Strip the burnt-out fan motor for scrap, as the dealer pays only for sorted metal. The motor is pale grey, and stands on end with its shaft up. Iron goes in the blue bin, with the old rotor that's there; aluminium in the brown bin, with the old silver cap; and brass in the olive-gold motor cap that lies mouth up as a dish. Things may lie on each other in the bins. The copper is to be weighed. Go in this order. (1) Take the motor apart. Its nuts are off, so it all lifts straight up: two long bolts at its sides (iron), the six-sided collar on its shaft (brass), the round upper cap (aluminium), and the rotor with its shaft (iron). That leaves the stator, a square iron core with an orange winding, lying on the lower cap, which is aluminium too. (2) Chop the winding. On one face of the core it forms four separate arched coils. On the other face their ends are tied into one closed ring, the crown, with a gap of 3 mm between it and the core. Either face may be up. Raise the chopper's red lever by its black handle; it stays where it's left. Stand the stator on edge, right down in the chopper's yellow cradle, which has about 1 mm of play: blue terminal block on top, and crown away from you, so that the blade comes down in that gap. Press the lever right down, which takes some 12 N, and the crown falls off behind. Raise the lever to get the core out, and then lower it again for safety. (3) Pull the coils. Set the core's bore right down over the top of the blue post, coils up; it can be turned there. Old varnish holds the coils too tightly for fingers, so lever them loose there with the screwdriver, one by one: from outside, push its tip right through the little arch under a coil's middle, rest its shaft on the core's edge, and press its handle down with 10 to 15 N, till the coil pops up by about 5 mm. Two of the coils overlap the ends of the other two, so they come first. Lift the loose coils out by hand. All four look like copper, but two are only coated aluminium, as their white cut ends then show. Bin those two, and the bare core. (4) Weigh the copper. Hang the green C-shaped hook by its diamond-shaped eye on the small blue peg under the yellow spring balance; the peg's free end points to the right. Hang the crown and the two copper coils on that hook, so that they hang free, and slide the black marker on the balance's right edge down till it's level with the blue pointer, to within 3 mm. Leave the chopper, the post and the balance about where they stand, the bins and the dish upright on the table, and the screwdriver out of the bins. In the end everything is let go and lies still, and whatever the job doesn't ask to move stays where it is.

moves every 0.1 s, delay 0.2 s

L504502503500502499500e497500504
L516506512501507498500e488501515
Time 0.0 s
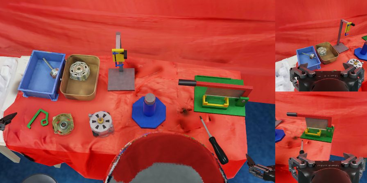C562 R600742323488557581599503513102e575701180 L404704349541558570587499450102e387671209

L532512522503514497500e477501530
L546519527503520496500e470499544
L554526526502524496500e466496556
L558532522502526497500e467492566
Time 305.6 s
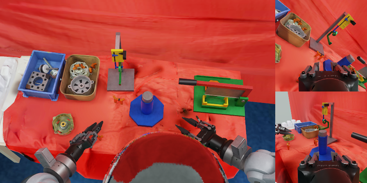C562 R536745350430533564567500574035e643651280 L467750350544536582577437486036e385685220

L494510483504504516500e491483503
L495512484504503516500
L494517486503503516500
L495518488503503516500
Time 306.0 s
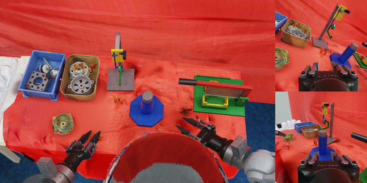C562 R536745350430533564567500574035e643651280 L464754343538541583589461478038e382679219

L494521491503503516506
L495520493503502513506
L495515496503502510500
L497514497501501508500e499505505
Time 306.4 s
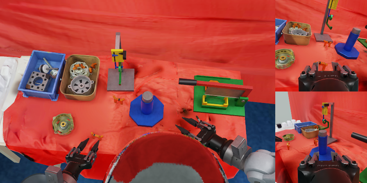C562 R536745350430533564567500574035e643651280 L462761339533544583595483472043e383679219

L497512500501501507500e499506506
L499509500501501505500
L497508500501501504500
L498507500501500503500
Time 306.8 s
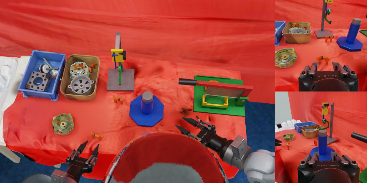C562 R536745350430533564567500574035e643651280 L461765338530546584595493470044e383681220

L498506500501500503500
L499506500501500503500
L498506500501500503500
L498505500500500503500
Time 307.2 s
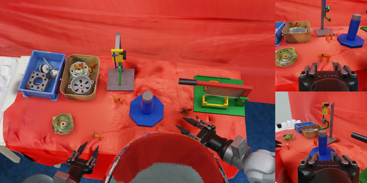C562 R536745350430533564567500574035e643651280 L461768338528546584595498469044e383683220

L498503500
hold
hold
hold
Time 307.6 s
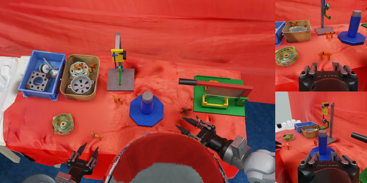C562 R536745350430533564567500574035e643651280 L461769338527547584595500469044e384684221

L503504509501501500500
L507508517
L505510517
L505509514
L504508512
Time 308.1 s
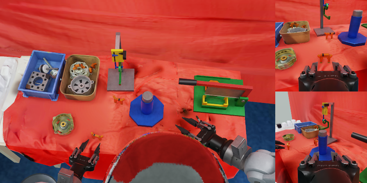C562 R536745350430533564567500574035e643651280 L463771343528546584595500468044e385689223

L503507511
L502504506500500500494
L500502501500500500494
L500502499500500500489
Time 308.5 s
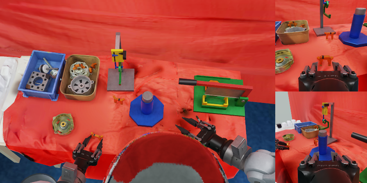C562 R536745350430533564567500574035e643651280 L464773347528546584595500468042e387694224

L500501500500500500489
L500501500500500500489
L500501500500500500489
L500500500500500500494
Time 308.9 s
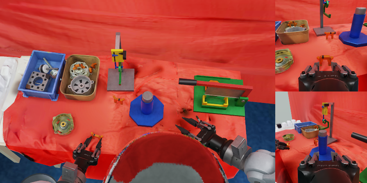C562 R536745350430533564567500574035e643651280 L464773347528546584595500468034e387694225

L500500500500500500494
L500494500500500500494
L500487500500500500504
L500471500
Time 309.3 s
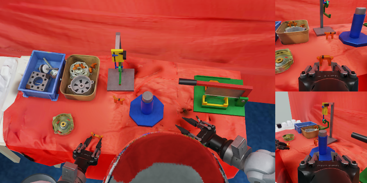C562 R536745350430533564567500574035e643651280 L464773347528546584595501468034e386692225

L500459500e483475506
L502470501e487483507
L503489500
hold
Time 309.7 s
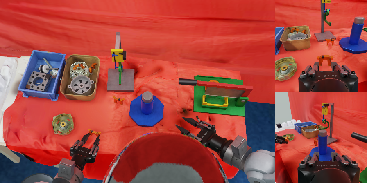C562 R536745350430533564567500574035e643651280 L464761347528546584595501468034e383688226

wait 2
L507497512500498500500
L515492525500496500500
L520486531501496499500
L520486531501496499500
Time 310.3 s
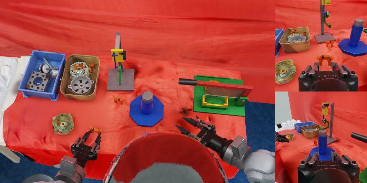C562 R536745350430533564567500574035e643651280 L466761351525547585596501471034e385693228

L520488531500496499500
L520488531500496499500e522538524
L519488531501495499500e523535527
L519489530501495499500
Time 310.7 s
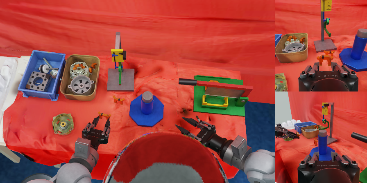C562 R536745350430533564567500574035e643651280 L474756364520547586597500477034e394709234

L512494517
L510495515500498500500
L511496518e512516524
L513493519501498499500e510514527
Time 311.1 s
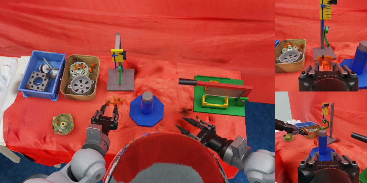C562 R536745350430533564567500574035e643651280 L479753372515547587598501482034e402719243

L506497511
L507499508500499500500
L506497510
L506496510500499500500e501504520
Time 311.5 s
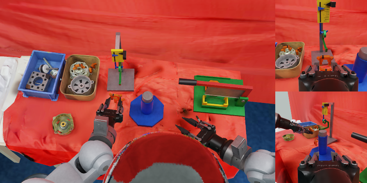C562 R536745350430533564567500574035e643651280 L482751378514546588599500485034e405724250

L504498508e497501521
L504497507500499500500
L504498505
L504498505e497500514
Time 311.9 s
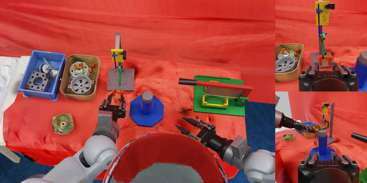C562 R536745350430533564567500574035e643651280 L484750381512546588599500486034e406725256

L503499505e494498517
L502498506501499501500
L503499504
L503499502e497499509
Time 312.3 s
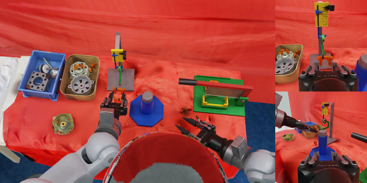C562 R536745350430533564567500574035e643651280 L485750383511546588599500487034e406725260

Le495497508
hold
hold
hold
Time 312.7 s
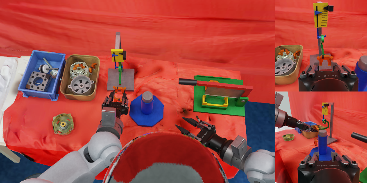C562 R536745350430533564567500574035e643651280 L486749383511546588599500488034e406725262

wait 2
L500501508
L500502515
L499502518e496497520
L500502518e494495522
L499503517
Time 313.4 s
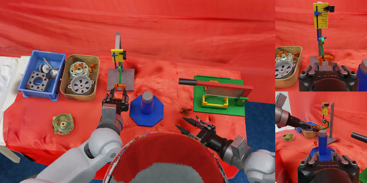C562 R536745350430533564567500574035e643651280 L486750388511547588599500487034e406726266

L500506515
L500506514
L501504515e496496517
L501502516e495494519
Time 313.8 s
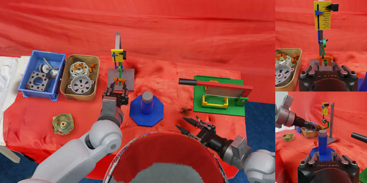C562 R536745350430533564567500574035e643651280 L486752395511546588599500487034e405725273

L499500516
L500500515
L501500515
L501500516e498495516
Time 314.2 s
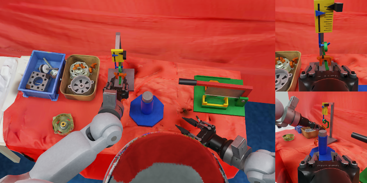C562 R536745350430533564567500574035e643651280 L486752401511546588599500487034e405723279

L501500516e497493518
L499502512
L500505507
L500508503
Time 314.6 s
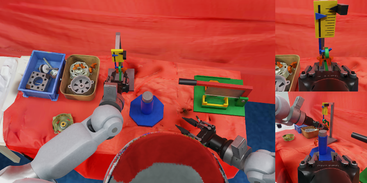C562 R536745350430533564567500574035e643651280 L486752407511546588599500488034e405723284

L501507502
L501505500500501500514e496496503
L501502500500501500513e496496503
L500500501500500500509
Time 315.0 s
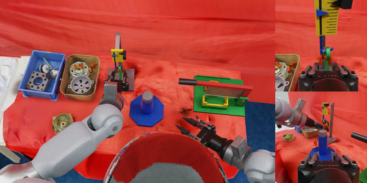C562 R536745350430533564567500574035e643651280 L486755408511546588599500487036e405722285

hold
hold
hold
hold
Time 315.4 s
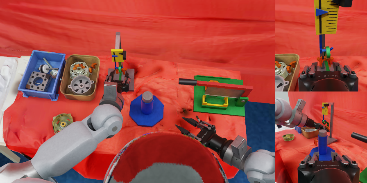C562 R536745350430533564567500574035e643651280 L486755408511546588599500487045e404722285

L500500493
L499500487
L500500482
L501499482
L501498478e489494492
L500497474e487493490
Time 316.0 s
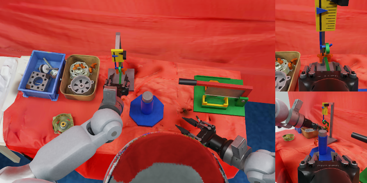C562 R536745350430533564567500574035e643651280 L486754402511546588599500488045e403721283

L501497473
L502497476
L501497480
L501498488
